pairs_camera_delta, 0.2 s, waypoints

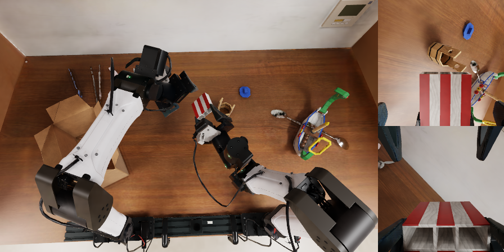R 53 -42 674, -43 -82 38, 67 -58 -47, 66. L -11 -93 655, 56 1 83, 68 -58 -45, 89. Camera 793, 0 -36 -93

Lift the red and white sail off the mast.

R: position x=-7 y=-2 z=-8 rotation rx=+0.7 ry=-0.8 rz=-0.5 grip=-5 | L: position x=+26 y=+12 z=+15 rotation rx=-0.2 ry=-0.1 rz=+0.4 grip=+1
